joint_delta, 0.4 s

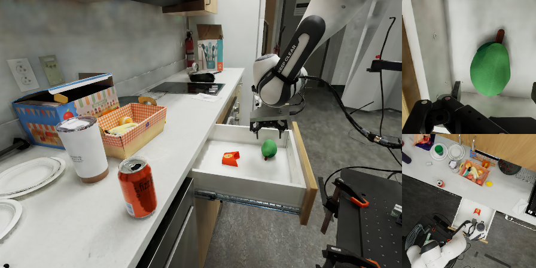R joints -15 27 -13 -125 -14 151 59, 472 -286 123, -11 -18 -98, 95 27 -15, 88. Camera 294 497 543, 50 -73 -46, -84 -55 -4

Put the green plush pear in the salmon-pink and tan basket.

R497564496525501535502500
